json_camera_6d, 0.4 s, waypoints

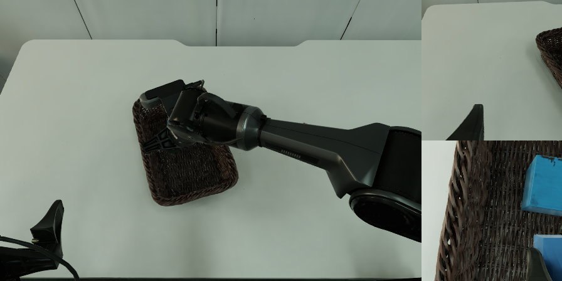R -64 -5 633, -17 14 97, 90 -37 22, 29. L -254 93 381, -5 -51 86, 100 -1 6, 100. Camera 672, 0 -49 -87
{"right": {"position": [-0.064, -0.005, 0.633], "rotation": [-0.395, -0.916, 0.063, 0.902, -0.374, 0.216], "gripper": 0.029}, "left": {"position": [-0.254, 0.093, 0.381], "rotation": [0.016, -0.862, -0.506, 0.998, -0.014, 0.055], "gripper": 0.100}}

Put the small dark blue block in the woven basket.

{"right": {"position": [-0.061, 0.030, 0.702], "rotation": [-0.272, -0.959, 0.078, 0.957, -0.261, 0.130], "gripper": 0.000}, "left": {"position": [-0.254, 0.093, 0.381], "rotation": [0.016, -0.862, -0.506, 0.998, -0.014, 0.055], "gripper": 0.100}}
